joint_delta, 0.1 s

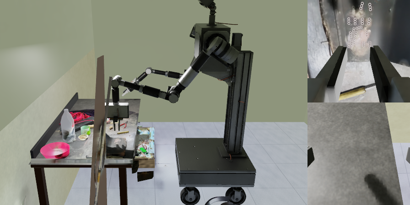R joints 111 -78 -88 -78 15 51 -6, 716 -412 73, 74 0 -67, 0 -100 0, 82. L joints -124 -99 93 -70 6 105 -97, 678 384 105, 1 0 -100, 100 2 1, 19. Torso joints 530. Base. Camera 443 2038 881, 0 -94 -34, -100 -1 0

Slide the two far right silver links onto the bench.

L499499502523500481494499 B500500500
